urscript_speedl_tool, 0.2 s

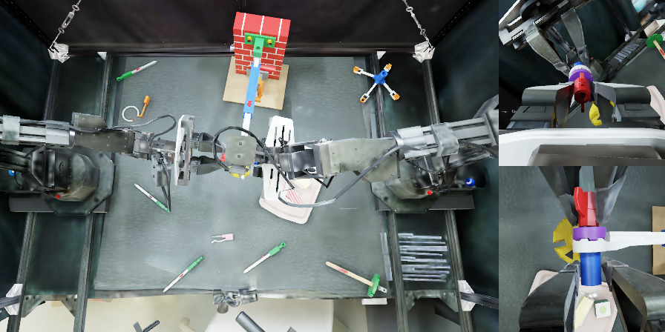R 15 608 160, -49 85 22, 12 -19 98, 17. L -35 614 168, 99 7 -16, -16 66 -73, 17. Camera 877, 1 97 23, 100 -1 0

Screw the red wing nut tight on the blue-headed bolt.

speedl(in_tool([0.000, 0.000, 0.000, 0.00, 0.00, 0.00]), a=5) # right
rq_move(255) # right
speedl(in_tool([-0.005, -0.002, 0.014, 0.03, -0.01, 1.34]), a=5) # left
rq_move(255) # left
